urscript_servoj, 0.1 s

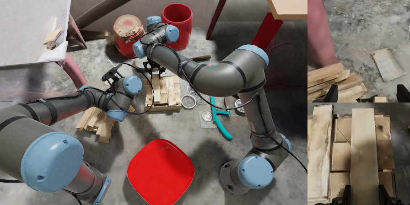R joints -49 -135 -61 -97 106 -145, 541 3 93, -49 -2 -87, -4 100 0, 43. L joints -112 -96 -131 -29 129 -68, 438 247 136, 44 51 -74, 76 -65 0, 85. Camera -96 3 999, 46 1 -89, 1 -100 -1
servoj([-0.8595, -2.3560, -1.0730, -1.6915, 1.8556, -2.5329]) # right
rq_move(130) # right
servoj([-1.9565, -1.6733, -2.2887, -0.5093, 2.2446, -1.1812]) # left
rq_move(8) # left

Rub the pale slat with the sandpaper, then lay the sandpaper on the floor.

servoj([-0.8607, -2.3591, -1.0915, -1.6713, 1.8552, -2.5331]) # right
rq_move(246) # right
